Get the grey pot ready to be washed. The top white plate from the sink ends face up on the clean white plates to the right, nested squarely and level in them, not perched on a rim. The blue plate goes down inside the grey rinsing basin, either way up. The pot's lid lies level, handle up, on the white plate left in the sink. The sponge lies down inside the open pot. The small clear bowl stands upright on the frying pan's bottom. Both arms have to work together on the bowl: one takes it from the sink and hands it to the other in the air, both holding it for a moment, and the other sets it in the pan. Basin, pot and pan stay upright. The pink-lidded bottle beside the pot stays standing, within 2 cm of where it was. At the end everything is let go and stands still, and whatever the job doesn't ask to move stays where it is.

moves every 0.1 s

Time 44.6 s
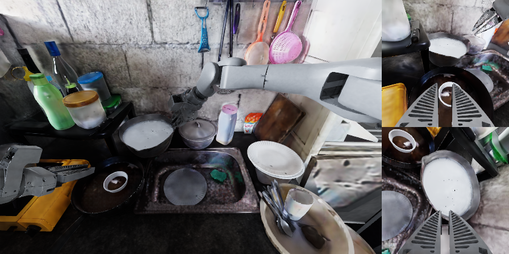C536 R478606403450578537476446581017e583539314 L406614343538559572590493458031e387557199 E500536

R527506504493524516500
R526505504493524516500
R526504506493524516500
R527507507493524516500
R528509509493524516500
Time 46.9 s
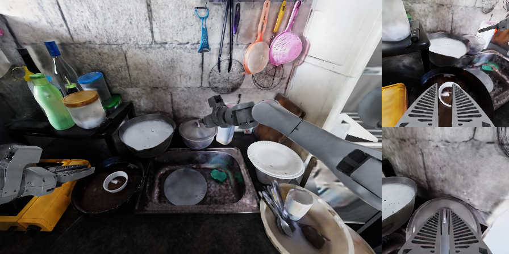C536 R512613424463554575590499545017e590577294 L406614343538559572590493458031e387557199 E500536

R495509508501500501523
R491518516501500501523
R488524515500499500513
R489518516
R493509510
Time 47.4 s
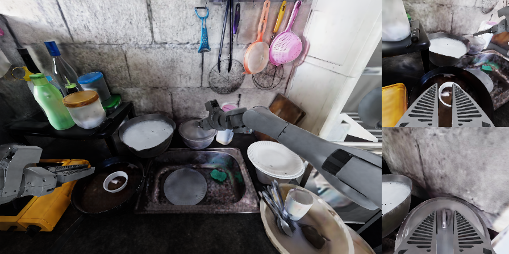C536 R509621431462554576590500545038e585578296 L406614343538559572590493458031e387557199 E500536

R496501503
R498499500
hold
hold
R499500500500500500461
R499501500500500500461
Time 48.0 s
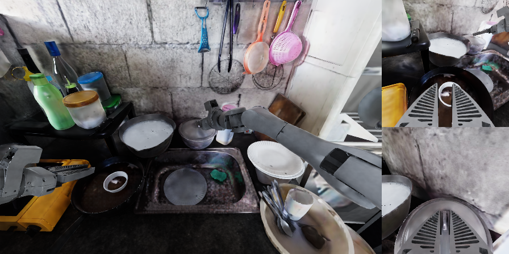C536 R508621431462553576589500545013e584578296 L406614343538559572590493458031e387557199 E500536

R499501500500500500481
R500501500500500500494
R500501500500500500494
R500501500500500500494
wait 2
R500485499
R500470499
R500464482502498501494
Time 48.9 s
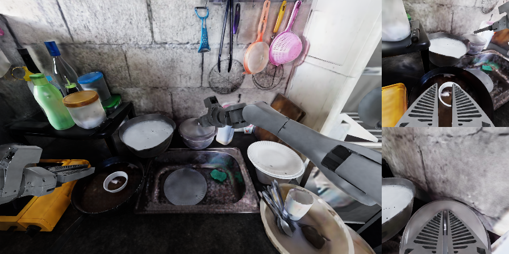C536 R507614429461553575589500546007e587577295 L406614343538559572591493458031e387557199 E500536

R499470462504495502494
R500490444504493503494
R502501436505493503494
R501505433505493504494e538516445
R501504433505492504494e535511443
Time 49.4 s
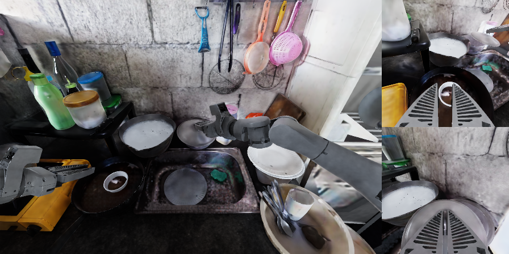C536 R506607402449543575582500557007e604581277 L406614343538559572590493458031e387557199 E500536

R499508429504492504494
R498508429504492503494
R497511433503492502494
R495515435502492502494
R489535455499494499494e504505471
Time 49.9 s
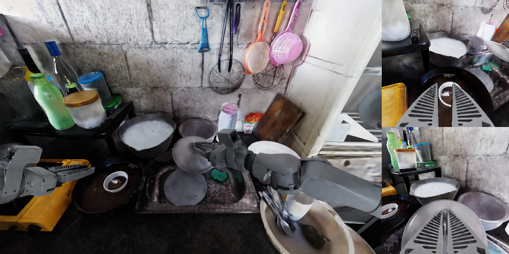C536 R503613370437536569574499568007e618579254 L406614343538559572590493458031e387557199 E500536

R483552474495496495494e484523489
R479561494492499494494
R478560507492500493494
R480555517494500494494
R483554520495500495494
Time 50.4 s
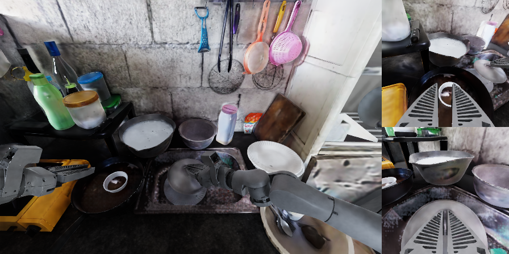C536 R494645368440551562572500570007e605592256 L406614343538559572590493458031e387557199 E500536

R485556519496500497494
R487555519497500497494e463520509
R490544515e469516505
R491536509
R495525504
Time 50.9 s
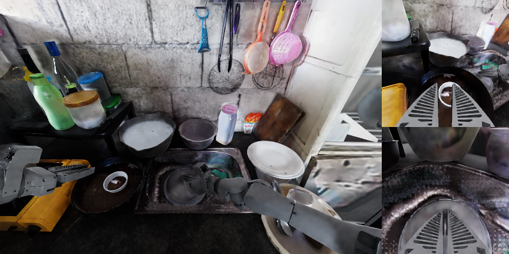C536 R489670374442556559572500570007e591599259 L406614343538559572590493458031e387557199 E500536

R497514504
R498505503
hold
R500498501
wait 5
R500499501500501500540
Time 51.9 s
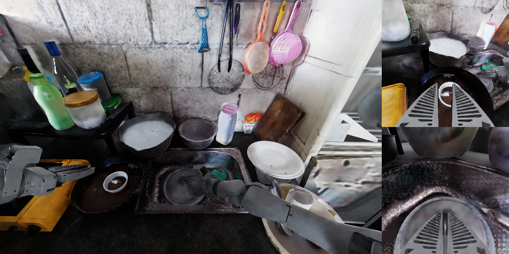C536 R489672375442556560572500570012e589600259 L406614343538559572590493458031e387557199 E500536

R500499501500501500540
R500501500500500500540
R501502500500500500539
R501501500500500500529
R500500500500500500513
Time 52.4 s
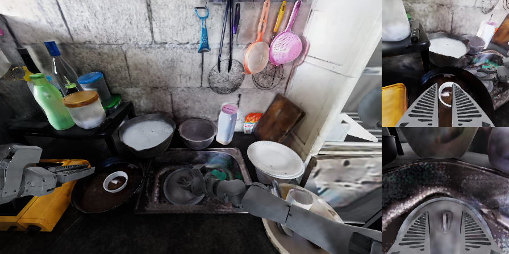C536 R489672375442555560572500570076e589600259 L406614343538559572590493458031e387557199 E500536

hold
hold
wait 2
R505486496
R509473492
R527475499492497493500
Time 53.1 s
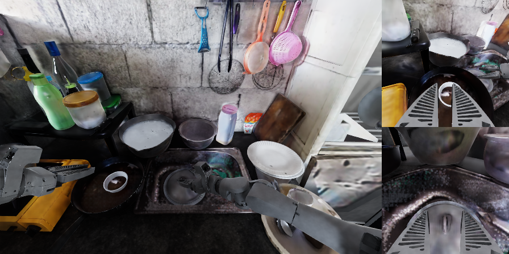C536 R491666373442557558571501570076e593597261 L406614343538559572590493458031e387557199 E500536

R541482507485493487500
R550484523484491484500
R551490529484491483500
R555499531484491483500
R557502533485492483500
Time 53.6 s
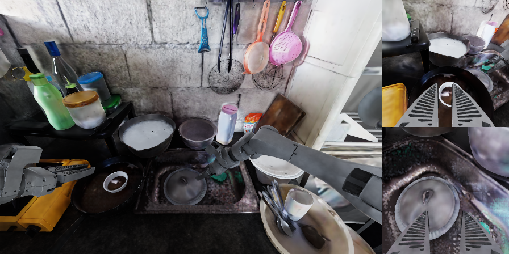C536 R516668378455586525559507580076e593581287 L406614343538559572590493458031e387557199 E500536

R557506534487494485500
R554508532489494488500
R538514527492495492500
R523519523495497494500
R504520512498498497500
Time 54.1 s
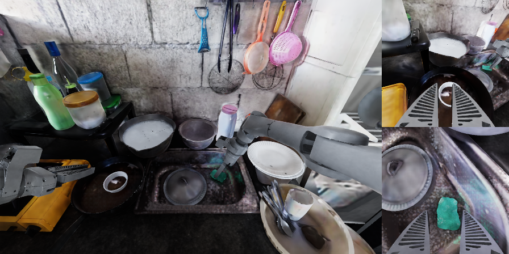C536 R538678388470595506554512583076e574570305 L406614343538559572590493458031e387557199 E500536

R494518506
R494511501
R497504498
hold
R502501499
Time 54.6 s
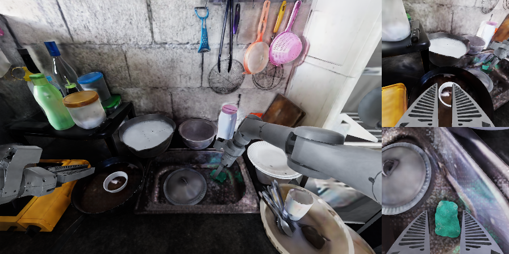C536 R535681389470595506553512584076e565571306 L406614343538559572590493458031e387557199 E500536

R502501499
R502501500
R502501500e496501499
hold
R498501498
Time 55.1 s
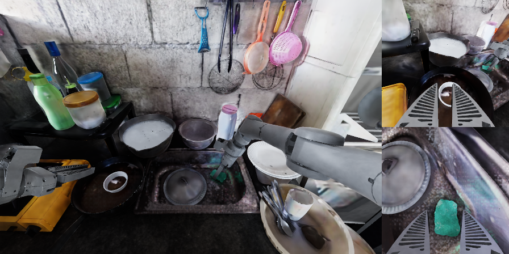C536 R536682389470595506553511584076e565571306 L406614343538559572590493458031e387557199 E500536

hold
hold
hold
hold
hold
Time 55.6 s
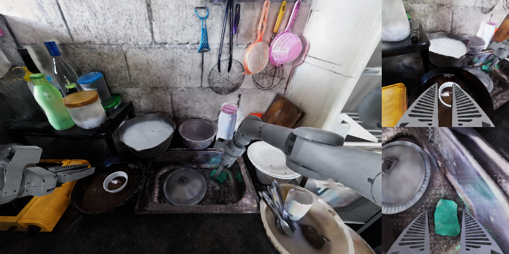C536 R536682389470595506554512584076e564571306 L406614343538559572590493458031e387557199 E500536

R499501500
R499502500
R499502500
R499502500
R499503500e485499500
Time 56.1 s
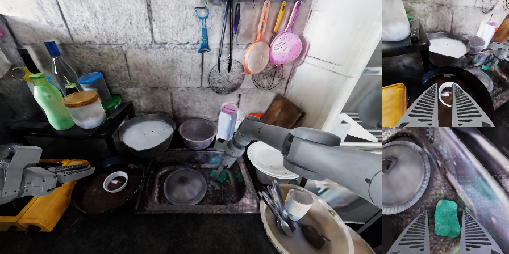C536 R536682390470595507554511584076e562571306 L406614343538559572590493458031e387557199 E500536

R500503500e483499500
R497508494
R497505497
R498502500
R499501502
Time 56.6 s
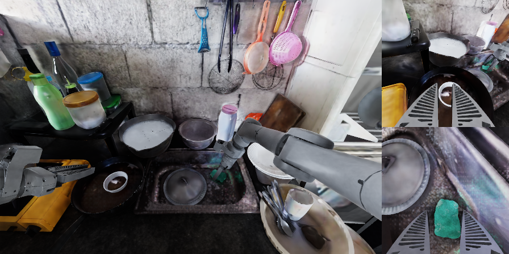C536 R536684389470595506554512584076e556571305 L406614343538559572590493458031e387557199 E500536

R499501502500499500500e503500500
R500501503e505500500
R502500505
R503500504
R501501503
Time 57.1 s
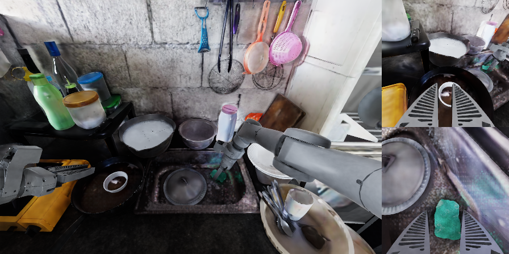C536 R535685389470595506553511584076e556572305 L406614343538559572590493458031e387557199 E500536

R501502503
R501501502501500500500
hold
hold
hold
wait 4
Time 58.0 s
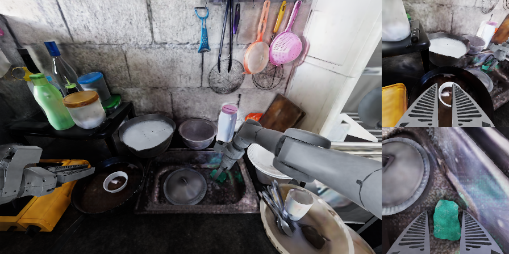C536 R536685389470595507553511584076e556572305 L406614343538559572590493458031e387557199 E500536

R500500500500500500460
R500500500500500500460
R500500500500500500460
R500500500500500500460
R500500500500500500460
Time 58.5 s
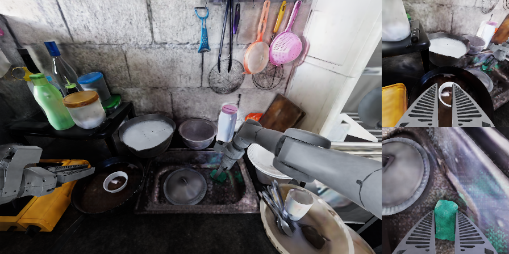C536 R535685389470595507553511584046e557572305 L406614343538559572590493458031e387557199 E500536

R500500500500500500460
R502485502498501501490
R501485503500502501490
R502490502503502500490e555512491
R501480498504503501490e578516484
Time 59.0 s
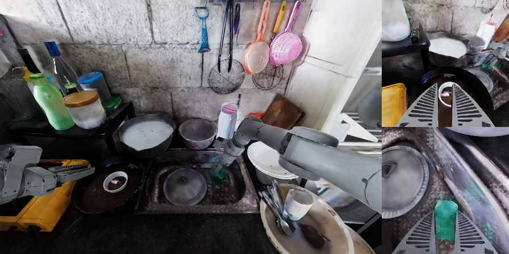C536 R534681392468594509554510583046e563572304 L406614343538559572590493458031e387557199 E500536

R503471489506507504490e589520472
R508466485507508504490e578518467
R508453479511512506490e576523451
R503451472516516509490e566535431
R499455463519518511490e549546414
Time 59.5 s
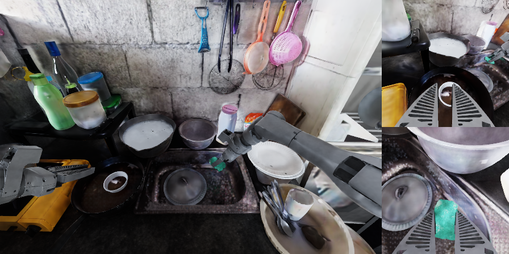C536 R532659392460585534568502574046e591582287 L406614343538559572590493458031e387557199 E500536

R496460456519519512490e531550403
R492465452519519512490e512548399
R486463458517516513490e498539408
R477457467517513514490
R476451485515509512490
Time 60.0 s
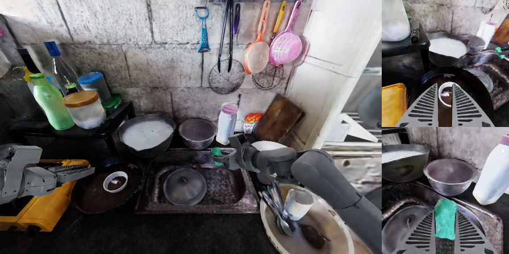C536 R529633381461558572587497550046e594600251 L406614343538559572590493458031e387557199 E500536

R478446498513507511490
R481446519511505508490
R479451532508504506490
R477466548503502503490
R476481557498501500490
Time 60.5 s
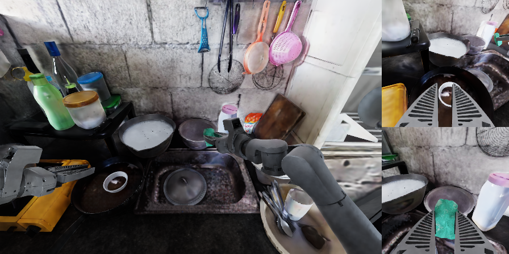C536 R520614395463545581591499542045e583602257 L406614343538559572590493458031e387557199 E500536

R478488563495500498490
R476490564493499497490
R477498562492499496490
R477503559491499496490
R483519542490499495490
